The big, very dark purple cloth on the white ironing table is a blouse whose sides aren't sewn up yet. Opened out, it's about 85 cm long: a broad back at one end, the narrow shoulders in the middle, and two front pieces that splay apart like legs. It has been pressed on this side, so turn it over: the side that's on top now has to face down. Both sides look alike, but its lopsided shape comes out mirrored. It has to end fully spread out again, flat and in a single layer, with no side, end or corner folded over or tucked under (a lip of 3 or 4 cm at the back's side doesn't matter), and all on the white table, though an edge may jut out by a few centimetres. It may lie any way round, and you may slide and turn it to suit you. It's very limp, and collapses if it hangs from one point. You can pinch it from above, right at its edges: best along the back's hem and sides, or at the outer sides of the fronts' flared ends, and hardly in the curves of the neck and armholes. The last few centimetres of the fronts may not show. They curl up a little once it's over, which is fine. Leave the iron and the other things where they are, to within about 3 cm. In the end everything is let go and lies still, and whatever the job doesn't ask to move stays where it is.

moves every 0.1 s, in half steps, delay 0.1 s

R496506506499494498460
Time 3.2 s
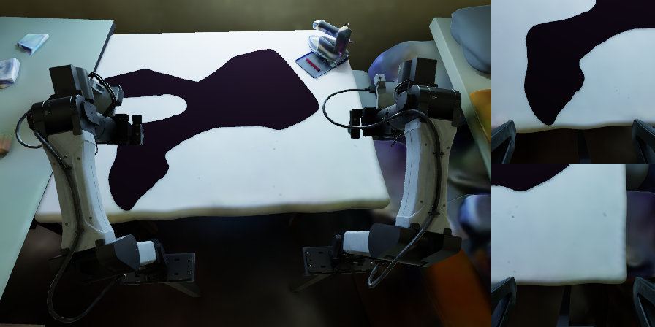C562 R580651360498589545600500505098 L424648351499588548600499504098

R494512513499488496460
R484528529497472492466
R474540547498456488487
R466550560499444484493
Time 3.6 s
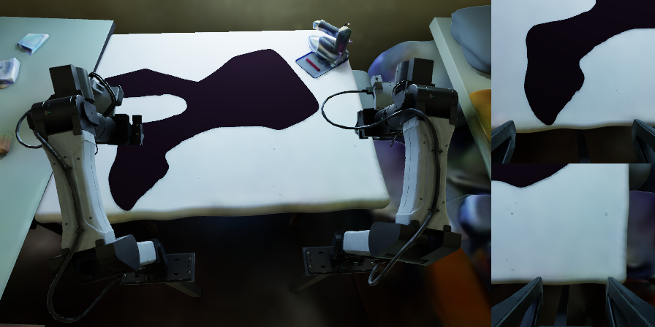C562 R579654361497591542599499510051 L424648351499588548600499504098

R462552568502438482500
R461552571504434482500
R459552571504432482500
R458554574505430484500
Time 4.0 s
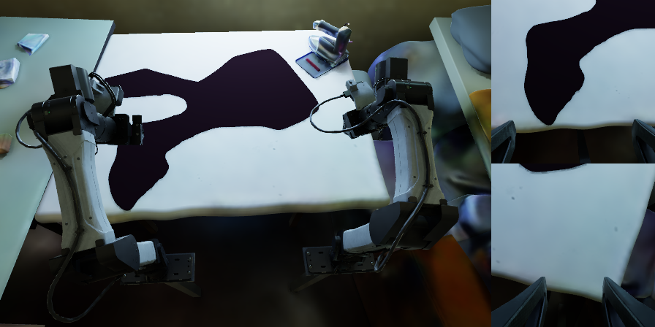C562 R574663370493593537592492538048 L424648351499588548600499504098

R455556573503430484500
R455560573503430484500
R453560571503430484500
R453560571503428484500
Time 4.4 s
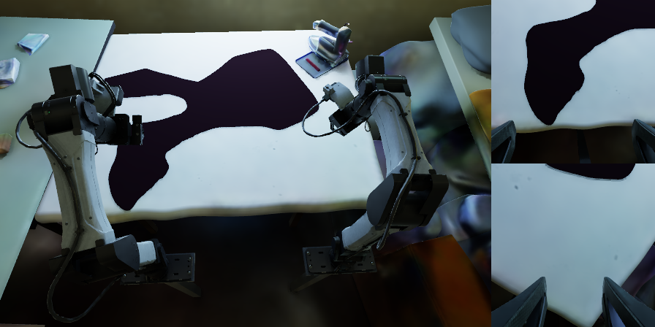C562 R569674380490594532575486565048 L424648351499588548600499504098

R451560572504428486500
R452556576504428486500
R451552578506430487500
R450554576506430487500
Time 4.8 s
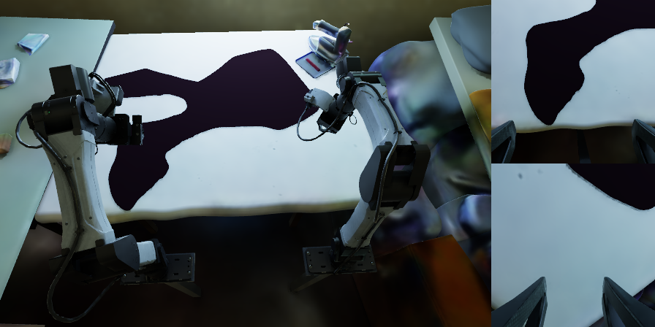C562 R563686390488596524549484586048 L424648351499588548600499504098

R451558574504430486500
R451560572501430485500
R453564571501430485500
R456566568500430483500
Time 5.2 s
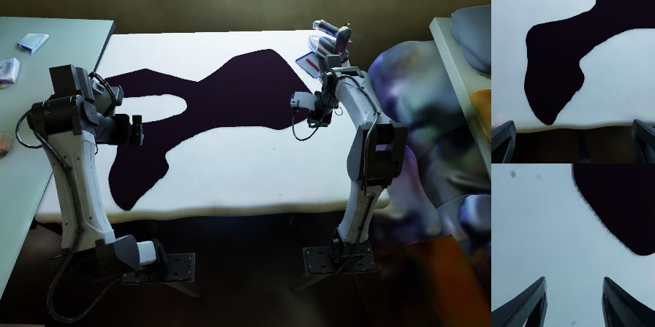C562 R556697401487597520517483597048 L424648351499588548600499504098

R459570565498430482500
R458572563498430482500
R460576556495432480500
R466570541492440482500
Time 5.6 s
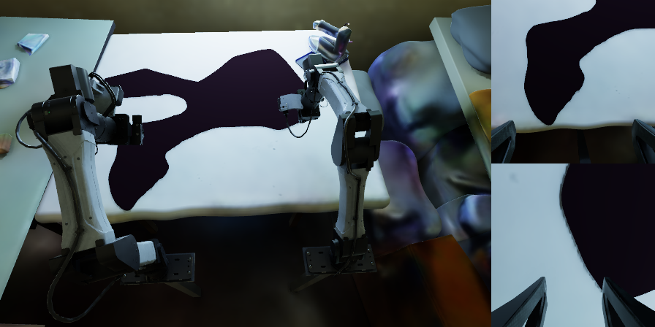C562 R549709414489598518484481597048 L424648351499588548600499504098

R472564531492446482500
R481546513491460486500
R489534499490468489500
R496518489489480493500
